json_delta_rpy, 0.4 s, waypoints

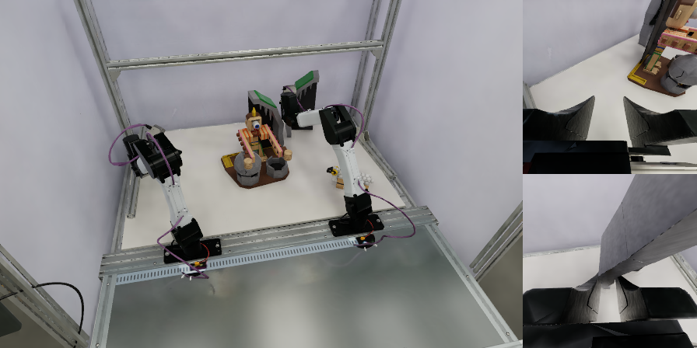R 607 -188 141, 94 -23 -26, -21 -97 10, 23. L 418 352 147, 72 -69 -9, -70 -72 0, 56. Camera -687 178 999, 72 -13 -69, -18 -98 0

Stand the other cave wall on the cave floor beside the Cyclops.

{"right": {"position": {"x": -0.9, "y": -4.9, "z": 35.0}, "rotation": {"roll": 0.4, "pitch": -0.1, "yaw": -0.1}, "grip": 0.00}, "left": {"position": {"x": 0.1, "y": 0.2, "z": -0.9}, "rotation": {"roll": 0.2, "pitch": -0.1, "yaw": 0.1}, "grip": 0.67}}
